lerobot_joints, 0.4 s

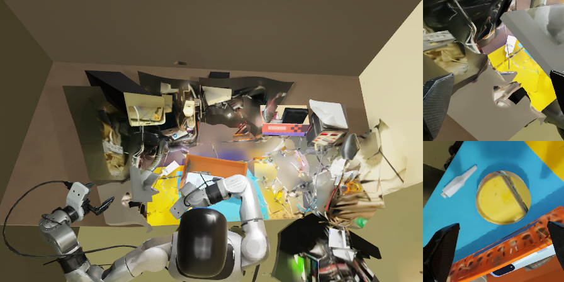R joints -94 -5 88 -10 16 63 61, 180 62 65, 0 -2 -100, 69 73 -2, 79. L joints 56 69 90 -4 -47 43 -83, 160 348 261, 70 -42 -58, -48 -88 5, 82. Camera -12 -14 1113, 40 2 -92, 5 -100 0
{"right_j1.pos": -94.3, "right_j2.pos": -4.6, "right_j3.pos": 87.8, "right_j4.pos": -9.6, "right_j5.pos": 16.3, "right_j6.pos": 63.3, "right_j7.pos": 61.3, "right_grip.pos": 96, "left_j1.pos": 55.9, "left_j2.pos": 68.9, "left_j3.pos": 89.9, "left_j4.pos": -3.6, "left_j5.pos": -47.1, "left_j6.pos": 43.2, "left_j7.pos": -82.8, "left_grip.pos": 100}

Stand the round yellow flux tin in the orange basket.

{"right_j1.pos": -92.5, "right_j2.pos": -3.3, "right_j3.pos": 89.1, "right_j4.pos": -7.5, "right_j5.pos": 15.3, "right_j6.pos": 62.2, "right_j7.pos": 59.7, "right_grip.pos": 98, "left_j1.pos": 55.9, "left_j2.pos": 68.9, "left_j3.pos": 89.9, "left_j4.pos": -3.6, "left_j5.pos": -47.1, "left_j6.pos": 43.2, "left_j7.pos": -82.8, "left_grip.pos": 100}
